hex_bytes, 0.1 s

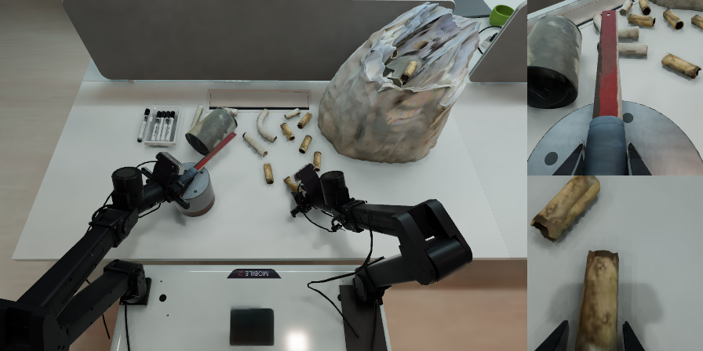R 121 859 450, -48 66 59, 77 0 63, 33. L -200 745 433, 56 43 70, 78 2 -63, 26. Camera 879, 1 86 51, 100 -1 0

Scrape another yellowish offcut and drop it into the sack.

7FD7FA80E7F08478169F9800800800800800800FFF
